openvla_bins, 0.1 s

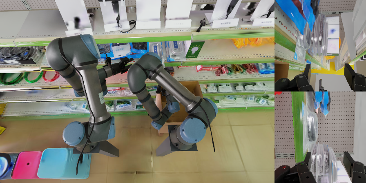R 211 -154 1088, -12 -88 47, -2 -47 -88, 55. L -39 -213 1041, 84 -41 36, 11 -53 -84, 58. Camera 953, -2 -46 -89

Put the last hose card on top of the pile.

126 128 131 128 128 128 162 128 128 128 128 128 128 167
